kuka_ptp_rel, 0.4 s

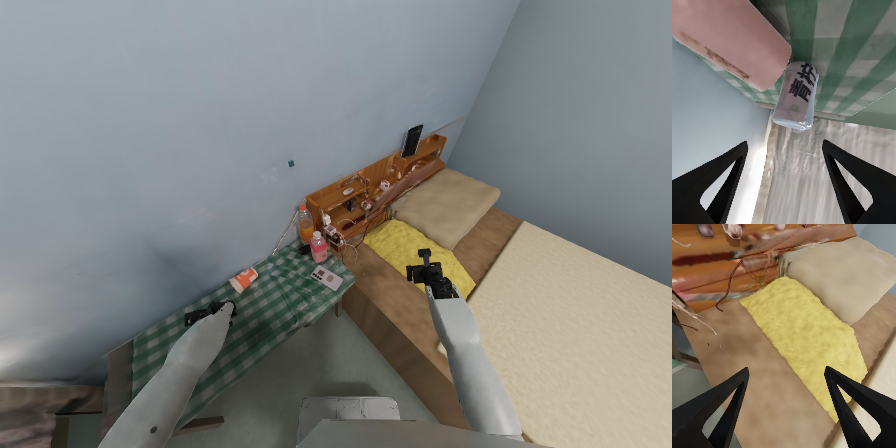R joints 6 -10 0 98 1 -40 1, 596 -299 185, 78 -8 -62, 2 -99 16, 89. L joints -15 38 -3 -93 -106 40 99, 326 590 146, -23 73 -64, -87 -45 -20, 89. Torso joints -205. Base. Camera 158 60 915, 69 1 -72, 1 -100 0

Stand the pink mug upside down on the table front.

L: PTP_REL {A1 6.09, A2 -12.02, A3 13.31, A4 2.94, A5 -2.13, A6 -3.73, A7 -0.20}
L: GRIP(90.0)
